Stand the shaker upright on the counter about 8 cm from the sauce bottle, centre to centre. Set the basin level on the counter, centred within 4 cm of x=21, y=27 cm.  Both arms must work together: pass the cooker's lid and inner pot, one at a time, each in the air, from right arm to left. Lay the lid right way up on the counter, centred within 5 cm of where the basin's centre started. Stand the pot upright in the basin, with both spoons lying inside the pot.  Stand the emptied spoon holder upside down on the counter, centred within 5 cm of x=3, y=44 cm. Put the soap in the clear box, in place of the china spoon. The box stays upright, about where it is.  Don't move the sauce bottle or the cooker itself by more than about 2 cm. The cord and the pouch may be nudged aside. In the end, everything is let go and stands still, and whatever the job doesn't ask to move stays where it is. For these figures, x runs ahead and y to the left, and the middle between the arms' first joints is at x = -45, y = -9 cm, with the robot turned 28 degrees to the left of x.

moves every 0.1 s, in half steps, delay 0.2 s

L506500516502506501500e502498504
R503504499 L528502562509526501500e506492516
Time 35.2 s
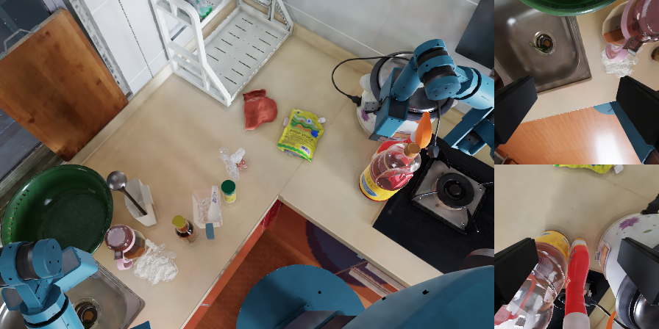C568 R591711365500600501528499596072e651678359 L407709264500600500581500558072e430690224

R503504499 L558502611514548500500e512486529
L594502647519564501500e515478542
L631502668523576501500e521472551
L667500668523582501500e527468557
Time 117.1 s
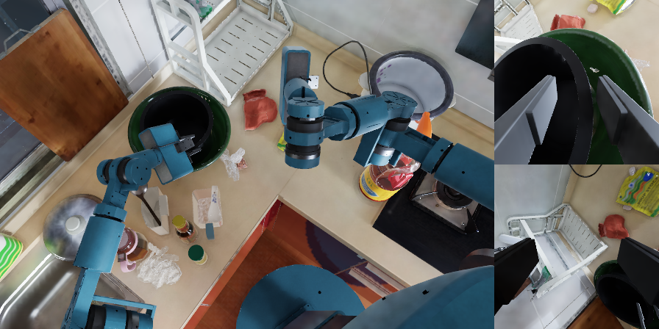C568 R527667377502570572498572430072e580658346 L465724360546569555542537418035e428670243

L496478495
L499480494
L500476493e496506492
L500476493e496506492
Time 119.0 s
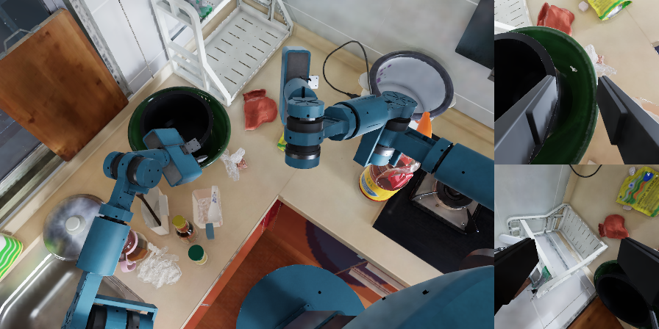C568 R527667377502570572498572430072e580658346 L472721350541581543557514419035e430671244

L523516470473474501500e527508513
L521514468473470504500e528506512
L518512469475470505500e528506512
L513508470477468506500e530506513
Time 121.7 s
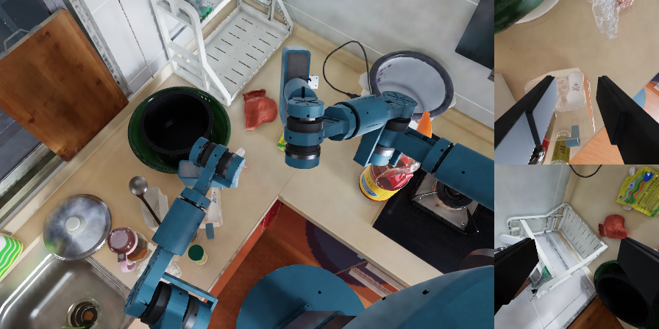C568 R527667377502570572498572430072e580658346 L479742333501600508600500494035e457673255

hold
hold
hold
hold
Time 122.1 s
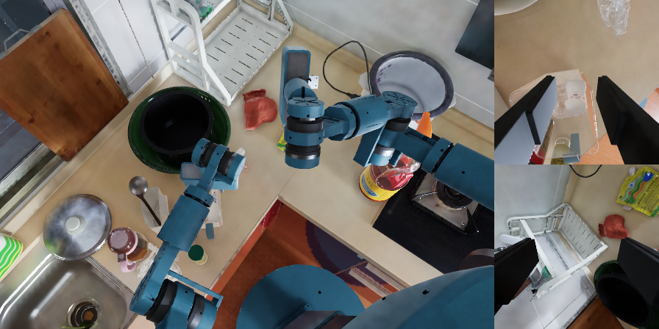C568 R527667377502570572498572430072e580658346 L479744333501600507600499495035e459673255

L500500500499500502495
L500500500500500500495
L502500501500500500494
L500502500500500500494
L500500500500500500494
L498500499500500500494
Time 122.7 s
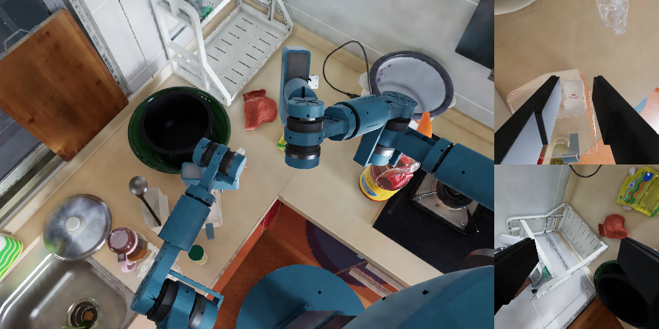C568 R527667377502570572498572430072e580658346 L479745333501600506600499495026e459673255

L500500500500500500494
L500500500500500500494
L500500500500500500494
L500500500500500500494
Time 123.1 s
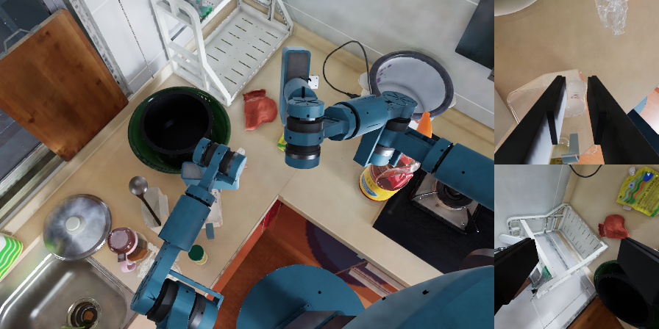C568 R527667377502570572498572430072e580658346 L479744333501600506600499494017e459673255

L500500500500500500495
L500500500500500500507
L500490500
L500480500
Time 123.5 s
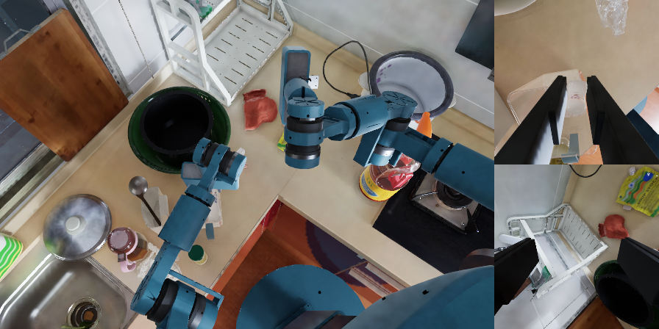C568 R527667377502570572498572430072e580658346 L479744333501600506600499494017e459672256

L499478502
L499478502
L500486500
hold
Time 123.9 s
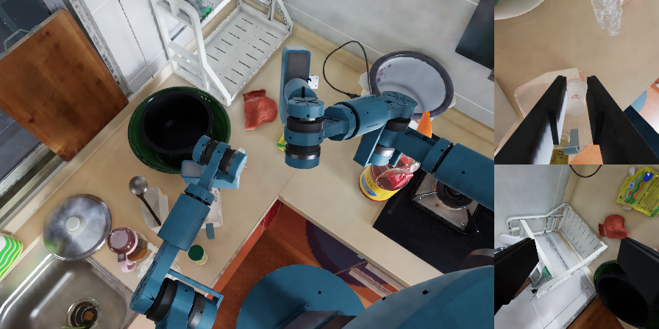C568 R527667377502570572498572430072e580658346 L480740333501600506600499494017e459672256

hold
hold
L488468525506500502500e493482507
L461384582524496504500e478438526
L441288631542494506500e463390538
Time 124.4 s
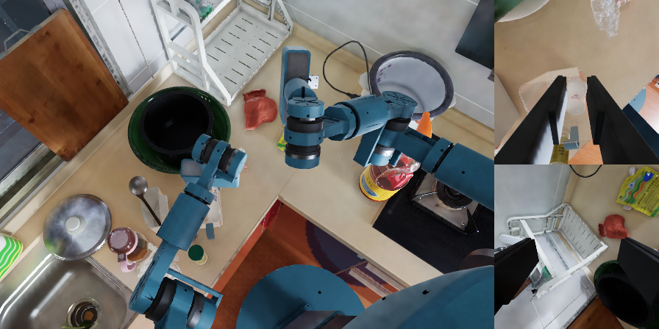C568 R527667377502570572498572430072e580658346 L478737334501600508600500494017e457666258

L440232640549496509500e462362539
L454238611547496510500e471366529
L474320564530498506500e483410515
L489426524512500503500e494462506
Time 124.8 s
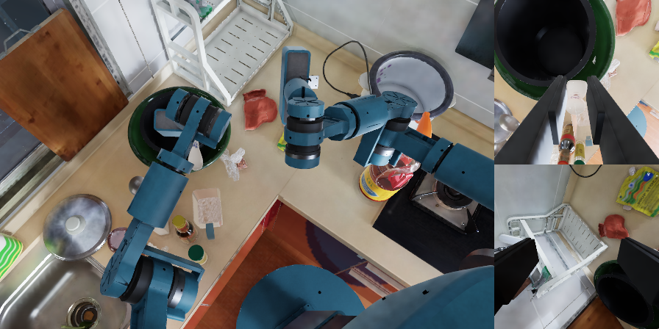C568 R527667377502570572498572430072e580658346 L467686362494591540600507499017e452648263

L498486503
hold
hold
hold
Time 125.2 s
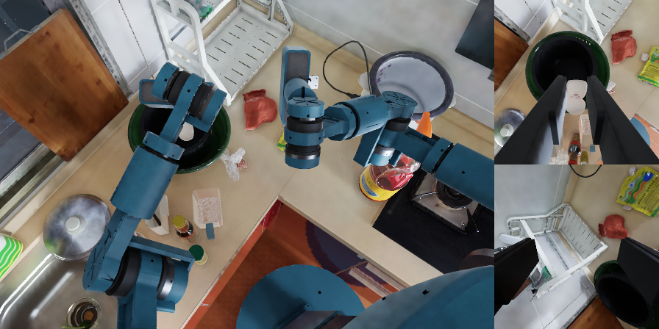C568 R527667377502570572498572430072e580658346 L466677365493589545600508499017e450639265

L499508504e500502500
L492530516502498497500e497512498
L484558528508496496500e493528493
L477584535509494497500e491542489
L470604538511494495500e492546487
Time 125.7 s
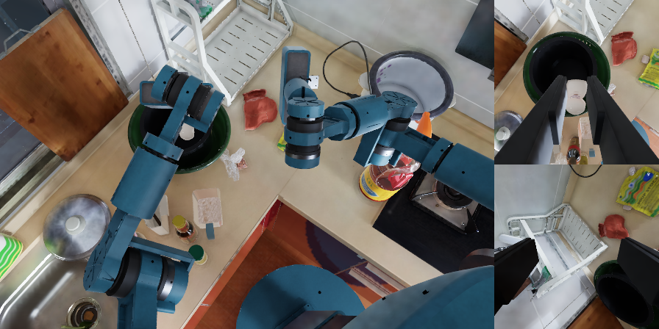C568 R527667377502570572498572430072e580658346 L465683368494587548600506501017e449642264

L468618534512494496500e488554482
L467628528512496496500e491556482
L468628519511498498500e493556478
L470624509509498497500e493554478
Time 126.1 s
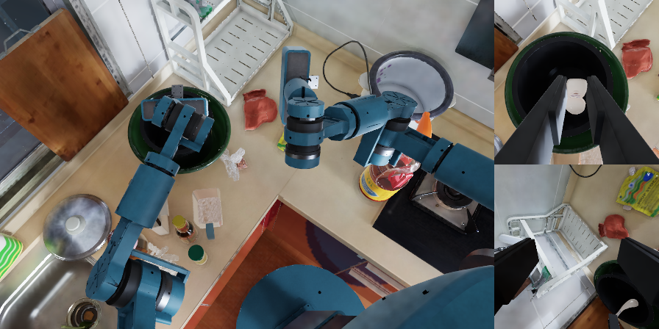C568 R527667377502570572498572430072e580658346 L458707377495582557600502505017e447653260

L477612502509500497500e496550478
L480596494507502500500e495544479
L488572492506502499500e497532483
L493542496e499518490
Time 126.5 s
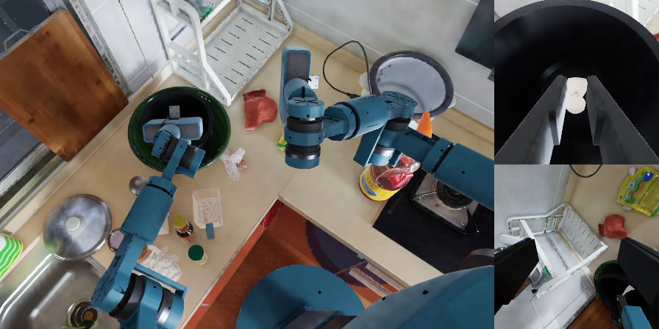C568 R527667377502570572498572430072e580658346 L453731378497578563600500505017e446663256

L497516498e499506497
hold
hold
hold
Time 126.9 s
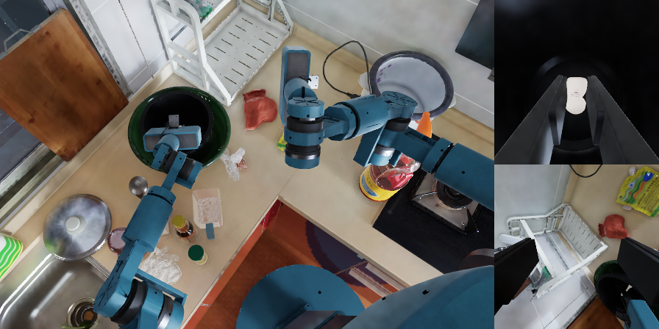C568 R527667377502570572498572430072e580658346 L452736378497577564600500505017e446666255

hold
L500500500500500500517
L500500500500500500517
L500500500500500500508
hold
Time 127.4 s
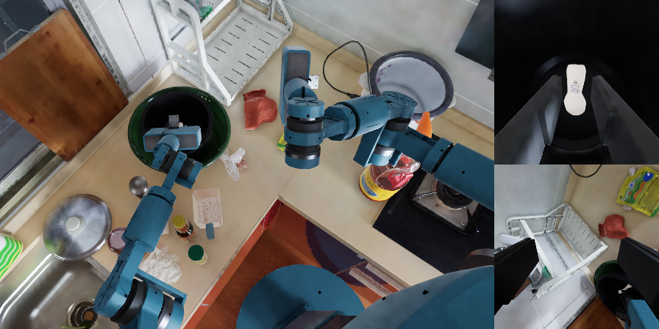C568 R527667377502570572498572430072e580658346 L451736378497577564600500505033e446666255

hold
hold
L501488496500500500510
L498476492500500500510
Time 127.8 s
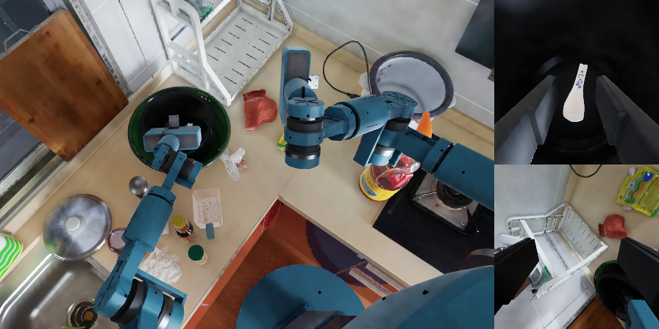C568 R527667377502570572498572430072e580658346 L451736378497577564600500505033e445666254

L497472493
L496478495e503526488
L497478493502500501519e511530488
L503478492501500498519
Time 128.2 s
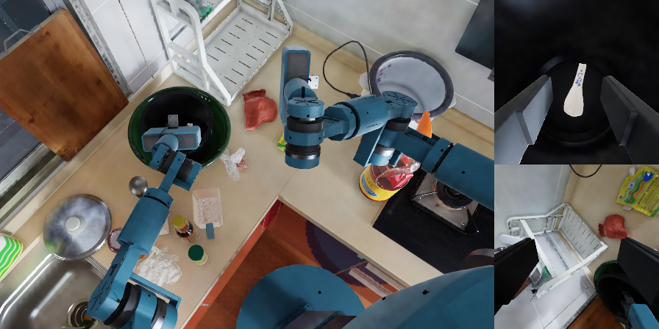C568 R527667377502570572498572430072e580658346 L450731376496577564600501505043e443667253

L500474493500500500507
L496474492
L497474493e500512493
L496474492e503514492
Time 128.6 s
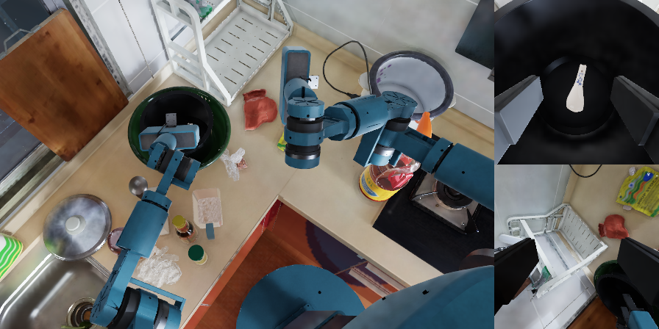C568 R527667377502570572498572430072e580658346 L451727374497577564600500505062e442670251

L500476493
L497474493501500498510
L496474492500500500510
L496474492
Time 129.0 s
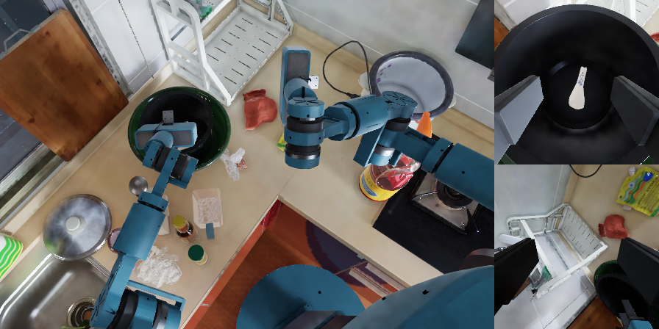C568 R527667377502570572498572430072e580658346 L450721373497577564600500505068e441671250

L499476494
L499490497
hold
hold
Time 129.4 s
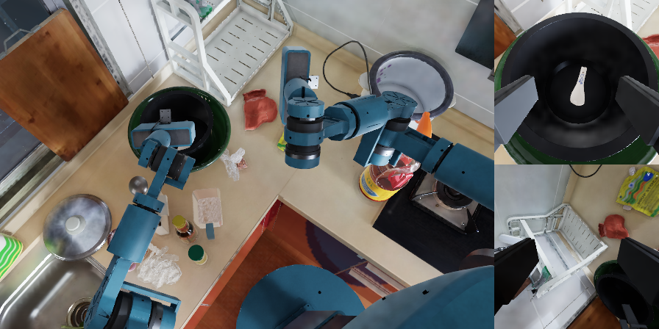C568 R527667377502570572498572430072e580658346 L450717371497577564600500505071e439671249

hold
L499502494e498506496
L499506480e497522483
L498510463502496501500e497544469
L494516445502490504500e499560456
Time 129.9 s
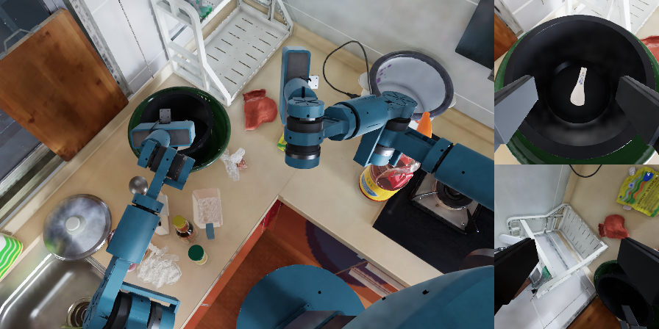C568 R527667377502570572498572430072e580658346 L450716370497577564600500505071e439674247

L486516428502486504500e499572444
L478510415505484503500e501578431
L468504404508480503500e503580420
L458500394509474501500e505576417
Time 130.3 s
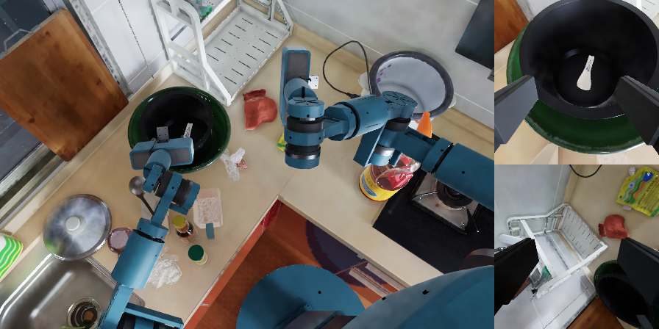C568 R527667377502570572498572430072e580658346 L446718355487574566599503515071e439687236

L454494389508472498500e508568416
L454490392508474498500e510558420
L458490404508476498500e510546432
L468494423506480499500e509532448
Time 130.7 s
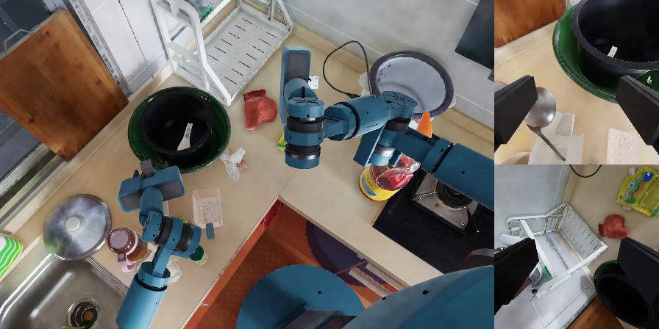C568 R527667377502570572498572430072e580658346 L436716332474570567593502536071e440701220

L481496453503488499500e506518470
L494500484e502506489
hold
hold
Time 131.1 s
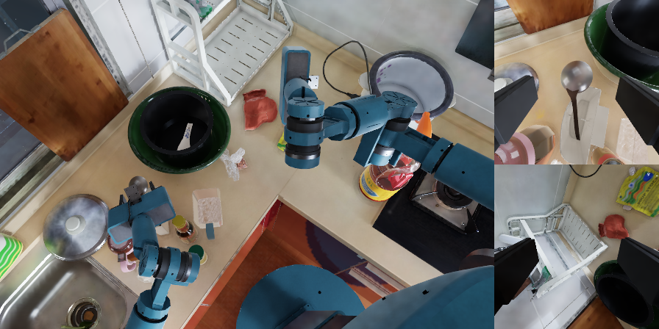C568 R527667377502570572498572430072e580658346 L431715321467568566589500545071e441706212

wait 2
L497508508e500500500
L488532528e501498503
L480558547e502498504
L475574551e504498505
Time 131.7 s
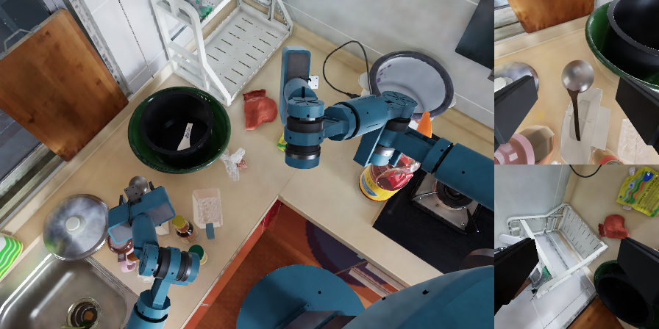C568 R527667377502570572498572430072e580658346 L430718323467568565589500545071e441706212

L477572542e504498505
L484548523e502500504
L494518508e502500501
hold
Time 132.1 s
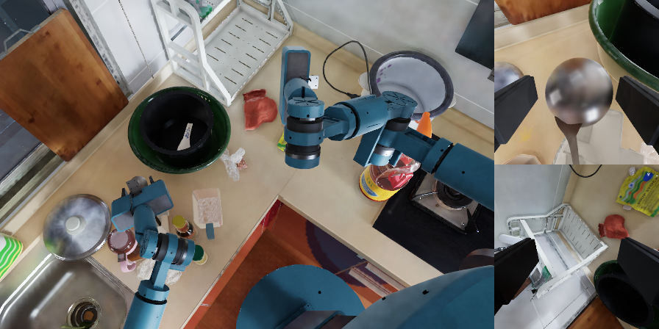C568 R527667377502570572498572430072e580658346 L426733332467569565589500545071e442706212

hold
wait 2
L500500500500500500495
L500500500500500500495
L500500500500500500491
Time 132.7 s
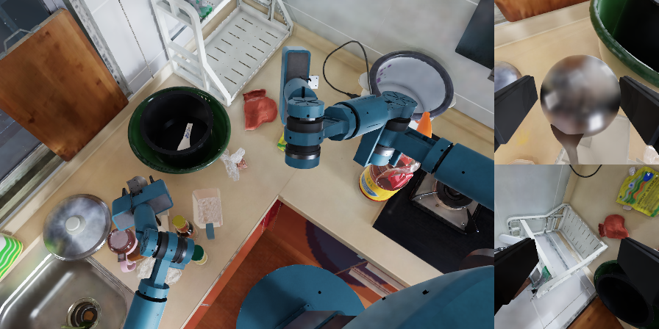C568 R527667377502570572498572430072e580658346 L426733332467569565589500545068e442706212

L500500500500500500491
L500500500500500500491
L500500500500500500491
L500500500500500500491
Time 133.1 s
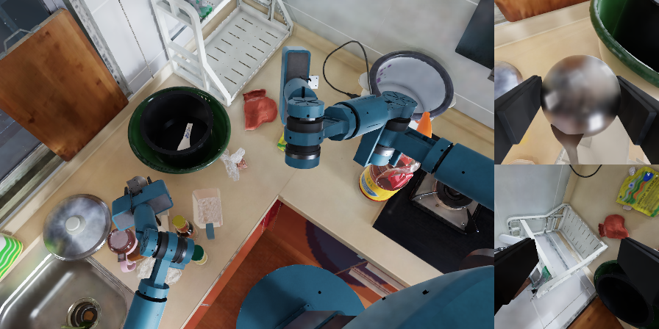C568 R527667377502570572498572430072e580658346 L426733332467569565589500545055e442706212

L500500500500500500491
L500500500500500500495
L500500500500500500495
L500488500500500500495
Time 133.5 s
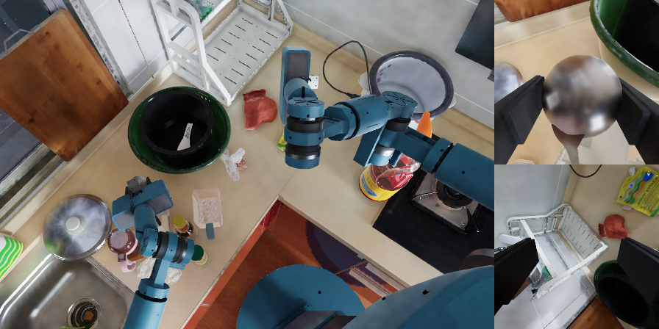C568 R527667377502570572498572430072e580658346 L426733332467569565589500545054e442706213

L499476502500500500505
L498478503
L501478503
L501474503
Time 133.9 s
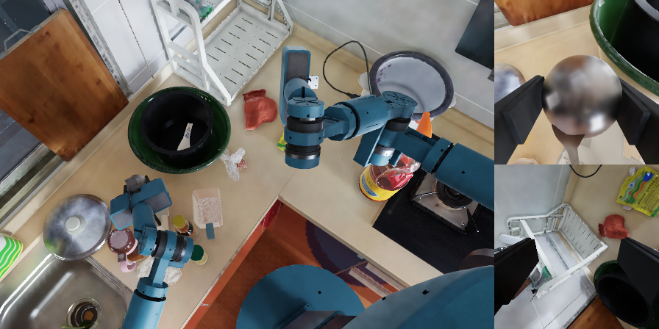C568 R527667377502570572498572430072e580658346 L425730333467568565589500545054e441705214

L499476504
L499488502
hold
hold
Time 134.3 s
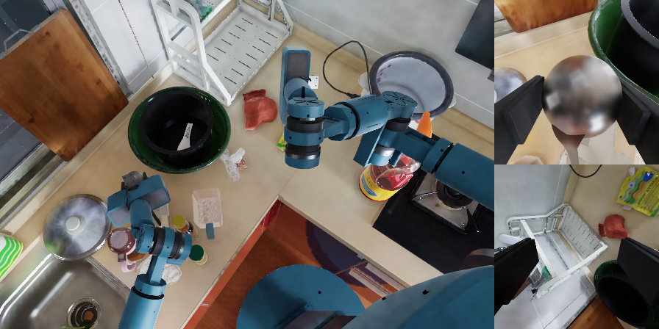C568 R527667377502570572498572430072e580658346 L425725333467568565589500545054e441704216

hold
L493464510e491484520
L484386530e474446564
L482328541e465414592
L490356529e473426573
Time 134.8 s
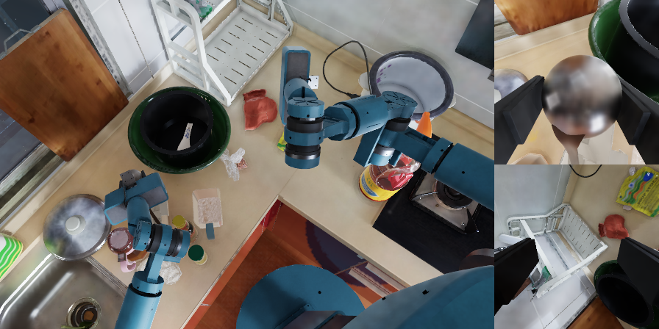C568 R527667377502570572498572430072e580658346 L424716335467570564589500545054e439699220

L498434513e489466531
L501486503
hold
hold
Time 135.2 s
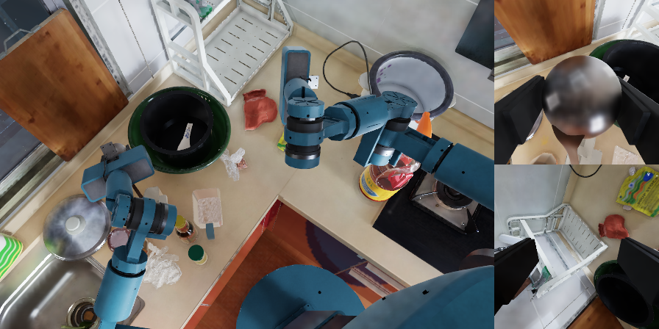C568 R527667377502570572498572430072e580658346 L422696339467568565589500545054e435689231

hold
L499498509e499496504
L496494531503500499500e502486516
L495488557506498499500e504474529
L492482579506498499500e507460543
L491478593508500498500e510450550
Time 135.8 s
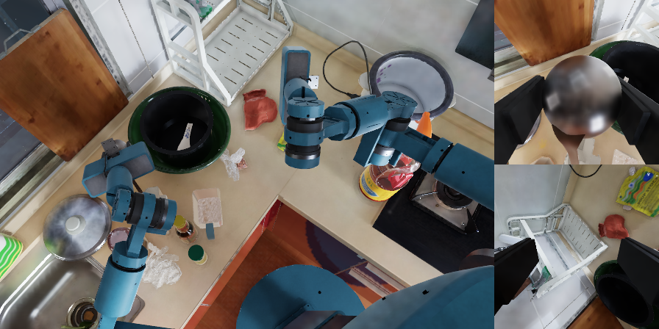C568 R527667377502570572498572430072e580658346 L422696346467567566589499546054e435686235

L491472600511498498500e512444554
L491472600508498498500e517436557
L493468596508500498500e518432556
L494468588509498497500e518432548
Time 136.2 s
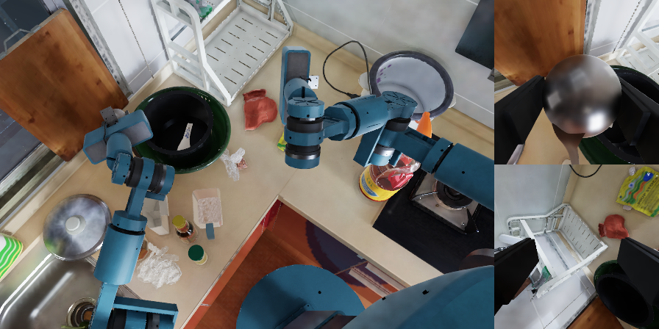C568 R527667377502570572498572430072e580658346 L420691367467563570589495546054e438675245

L492472572507498497500e518438541
L495474557506500499500e517446533
L499480540506500499500e513462523
L499488523e508478513
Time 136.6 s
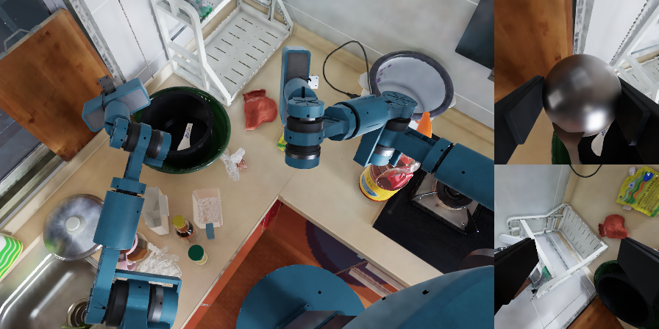C568 R527667377502570572498572430072e580658346 L419685383468560574588490546054e441663254

L499494509e504490505
hold
hold
hold
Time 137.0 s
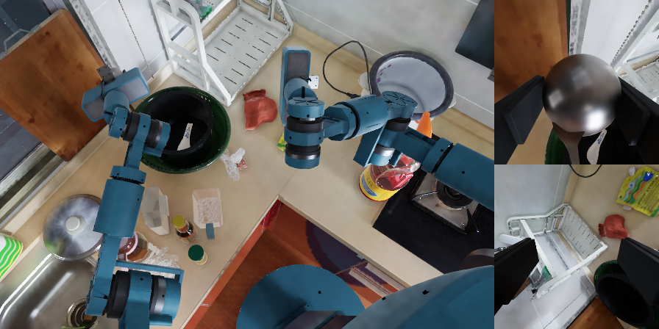C568 R527667377502570572498572430072e580658346 L418684386468559574588489546054e443659257

hold
L511522505501500498500e504506501
L539578514500498493500e522514503
L569640520498498489500e542522509
L589674511496500488500e554526510
L594676500496502485500e556528506
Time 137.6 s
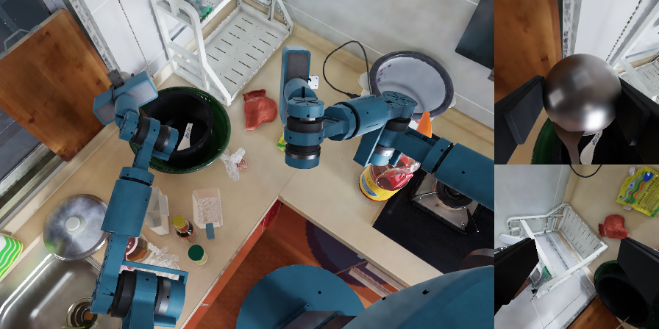C568 R527667377502570572498572430072e580658346 L426699390471560575587484547054e447661257

L577648489495502487500e552520506
L551592486496502492500e532514502
L522536493e512506501
L506508499
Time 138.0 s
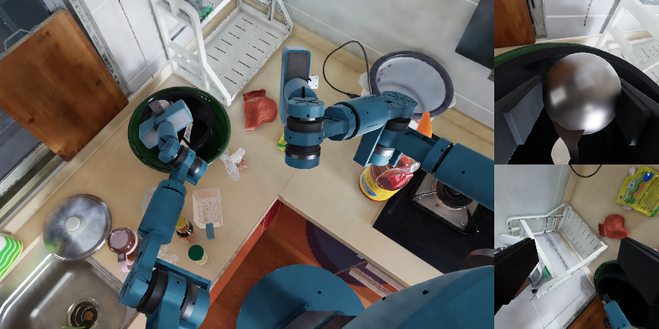C568 R527667377502570572498572430072e580658346 L443730388477565573585477547054e456665259

hold
hold
hold
L498500499500500500514
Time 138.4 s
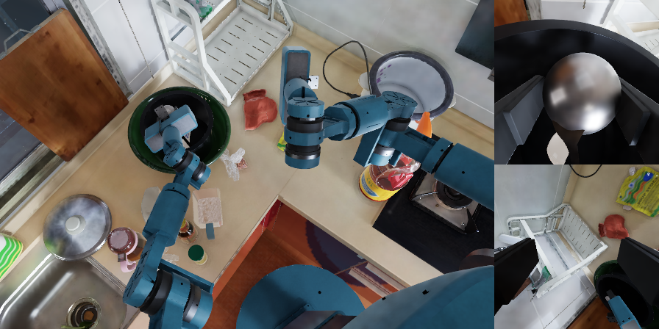C568 R527667377502570572498572430072e580658346 L443731388477565573585477547054e458666259

L498500499500500500514
L500500500500500500507
hold
hold
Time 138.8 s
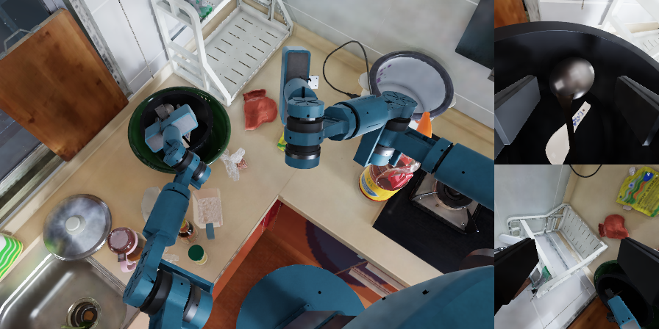C568 R527667377502570572498572430072e580658346 L443731389478564573586477546067e457666259

hold
L501490496
L502478489
L501478488
L499480487500500500495
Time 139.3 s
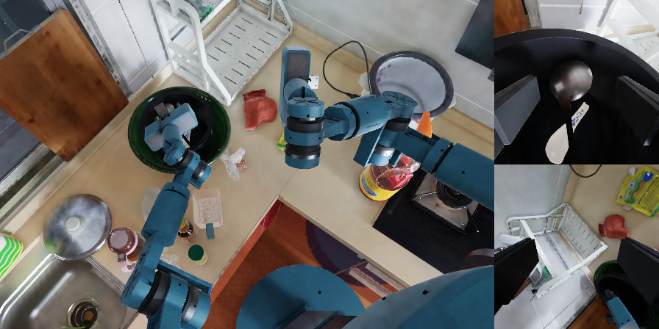C568 R527667377502570572498572430072e580658346 L444727388477564573586477546067e455667257

L502476489500500500495
L501476488500500500491e493520486
L501476488500500500491e495520487
L502478489501500498494
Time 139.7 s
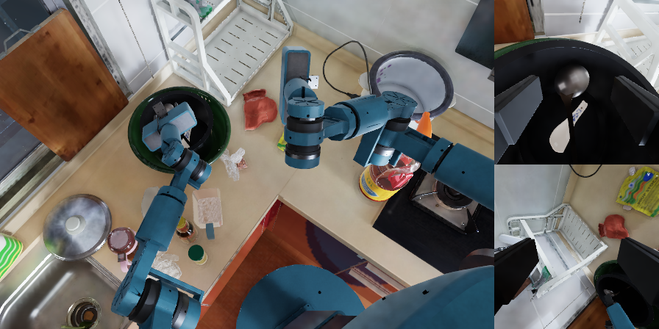C568 R527667377502570572498572430072e580658346 L444722385477564573586478546058e451670255

L503480492
L499482490500500500491
L501478488500500500495
L501478488500500500491
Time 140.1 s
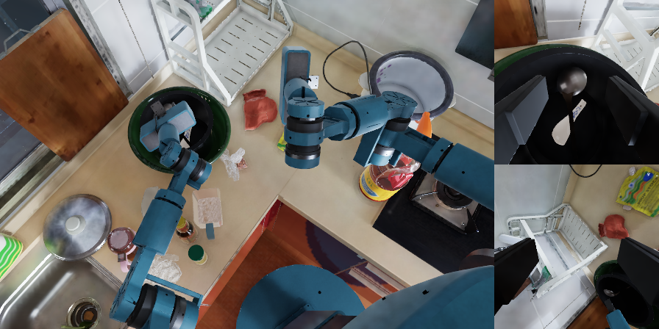C568 R527667377502570572498572430072e580658346 L444718383477564573586477546046e449673253

L502486494500500500495
L498496499500500500495
hold
hold
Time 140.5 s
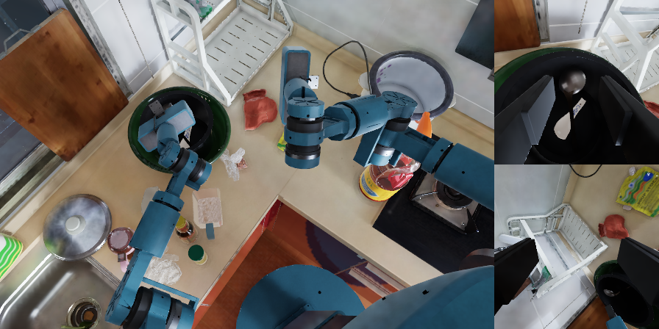C568 R527667377502570572498572430072e580658346 L444715382477564573586477546037e448673252

hold
hold
L496502495e498502499
L486508478492498502500e492504494
L471516457483498500500e485506490
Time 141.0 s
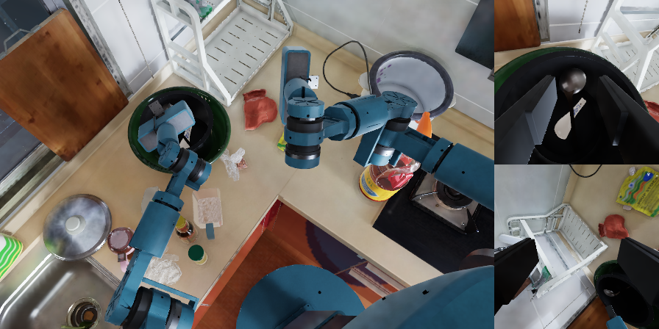C568 R527667377502570572498572430072e580658346 L444715381478564573586477546036e447673251

L462516438478500500500e475510483
L457520421473500501500e468510479
L461522404468504498500e465510477
L467518391465510495500e463512473
